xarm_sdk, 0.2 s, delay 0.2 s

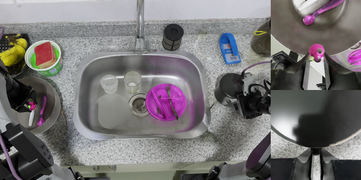R 263 -382 199, 43 13 -89, 29 -96 0, 8. L 265 383 319, 6 12 -99, 86 -51 -1, 26. Camera -4 37 1024, 41 -1 -91, -3 -100 0
right.set_servo_cartesian([262.8, -382.1, 199.1, -179.8, -26.7, 16.9])
right.set_gripper_position(80)
left.set_servo_cartesian([265.3, 383.0, 319.0, -179.3, -7.6, 59.0])
left.set_gripper_position(259)

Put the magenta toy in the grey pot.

right.set_servo_cartesian([263.1, -382.1, 199.3, -179.8, -26.8, 16.9])
right.set_gripper_position(0)
left.set_servo_cartesian([264.7, 382.8, 291.5, -179.5, -7.5, 59.0])
left.set_gripper_position(0)
